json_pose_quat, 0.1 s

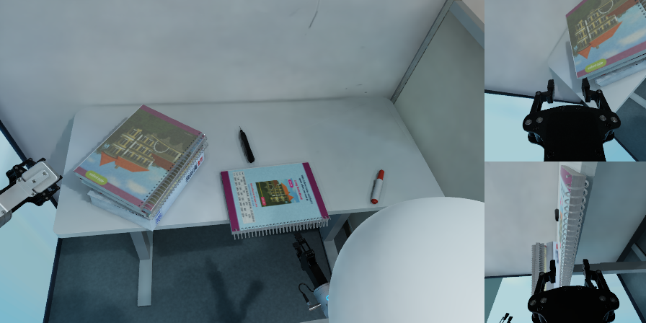R 389 -83 17, 96 25 -11, -8 -11 -99, 43. L 473 505 283, 86 -28 -43, -51 -58 -64, 42. Camera 5 199 920, 59 -14 -79, -11 -99 9
{"right": {"position": [0.389, -0.083, 0.017], "rotation": [0.509, -0.609, 0.429, -0.432], "gripper": 0.043}, "left": {"position": [0.473, 0.505, 0.283], "rotation": [0.124, -0.721, 0.441, -0.521], "gripper": 0.042}}

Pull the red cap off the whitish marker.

{"right": {"position": [0.393, -0.108, 0.056], "rotation": [0.439, -0.644, 0.432, -0.453], "gripper": 0.044}, "left": {"rotation": [0.124, -0.721, 0.440, -0.521]}}
